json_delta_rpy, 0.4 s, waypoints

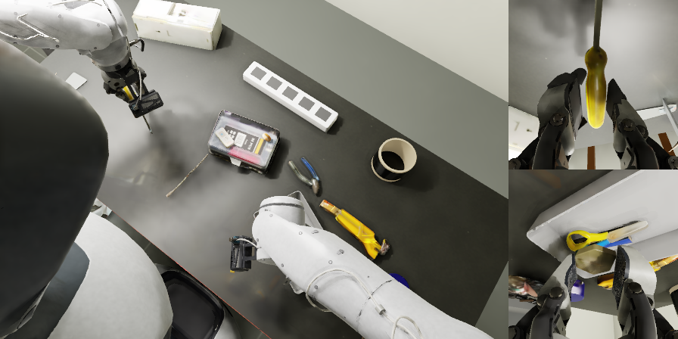R 314 -196 86, 11 -14 -98, 82 57 0, 36. L 384 337 121, 0 0 -100, -93 37 0, 18. Camera 154 -204 961, 28 21 -94, 60 -80 0

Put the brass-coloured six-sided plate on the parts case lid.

{"right": {"position": {"x": 86.5, "y": 131.8, "z": 8.1}, "rotation": {"roll": 0.2, "pitch": 0.1, "yaw": -12.2}, "grip": 0.00}, "left": {"position": {"x": -0.1, "y": 0.0, "z": -0.1}, "rotation": {"roll": 0.0, "pitch": 0.0, "yaw": 0.1}, "grip": 0.00}}
